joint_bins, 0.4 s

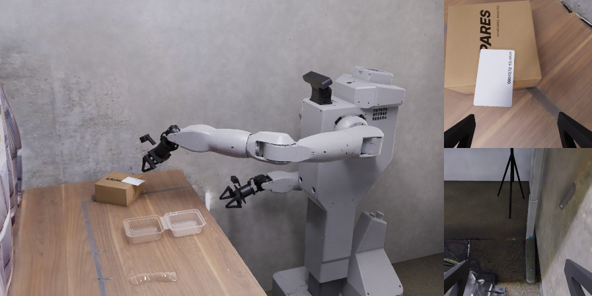R joints 31 -4 -4 126 -5 -26 1, 448 -254 -146, 94 0 -35, 0 -100 0, 89. L joints 95 13 -94 -56 94 50 2, 840 -111 153, 47 -44 -76, -69 -73 0, 76. Torso joints -450. Base. Camera 1156 1747 915, -31 -89 -34, -94 33 0

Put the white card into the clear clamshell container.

128 128 128 128 128 128 128 252 128 128 128 128 128 128 128 217 128 143 128 128
